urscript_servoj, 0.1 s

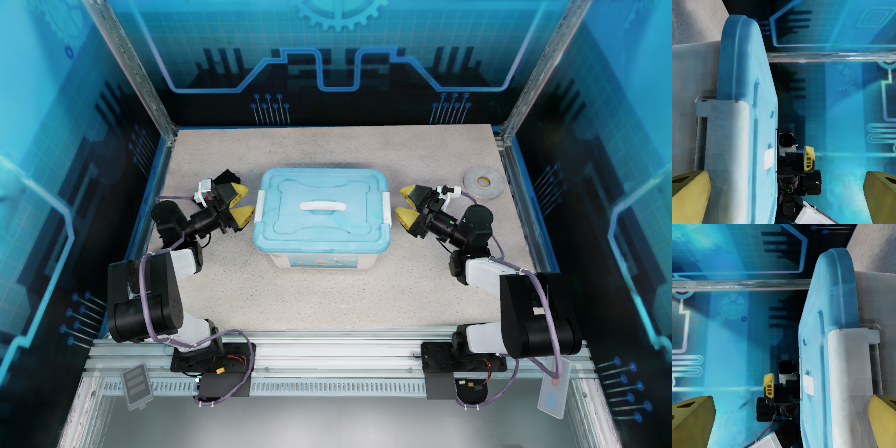R joints 4 79 22 56 -50 89, 325 -155 210, 59 80 0, 1 -1 -100, 75. L joints 14 85 26 60 71 -91, 331 223 208, 55 -83 -1, 1 -1 100, 75. Camera -165 2 959, 50 0 -87, 0 -100 0
servoj([0.0623, 1.3714, 0.3810, 0.9808, -0.8670, 1.5593]) # right
rq_move(48) # right
servoj([0.2465, 1.4800, 0.4466, 1.0392, 1.2339, -1.5796]) # left
rq_move(49) # left

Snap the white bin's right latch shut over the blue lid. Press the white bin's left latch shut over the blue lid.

servoj([-0.0659, 1.3495, 0.3928, 0.9310, -0.9970, 1.5530]) # right
servoj([0.3784, 1.5038, 0.4975, 1.0086, 1.3609, -1.5835]) # left
